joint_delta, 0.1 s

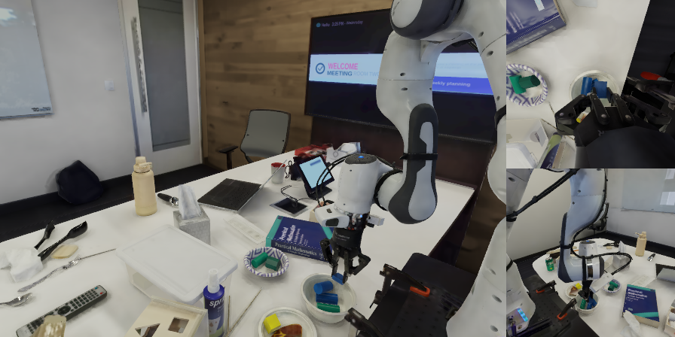R joints -25 32 -6 -149 -82 184 -40, 323 -91 105, 0 1 -100, -100 -1 0, 29. Camera 80 551 645, 63 -70 -34, -73 -68 3

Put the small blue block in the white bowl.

R513513486514444507558471
